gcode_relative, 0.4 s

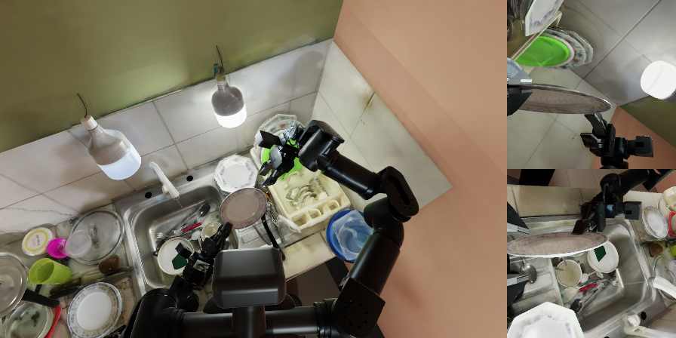R 439 -68 327, -29 57 -77, 96 16 -24, 41. L 319 78 176, 77 -58 26, -60 -54 59, 3. Camera 15 -22 1194, 47 -1 -88, -5 -100 -2

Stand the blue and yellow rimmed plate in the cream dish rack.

T1 G91 G1 X-1.2 Y1.9 Z-2.7 A0.0 B0.0 C0.0 S40.4
T2 G91 G1 X0.1 Y0.2 Z0.0 A0.0 B0.0 C0.0 S0.0
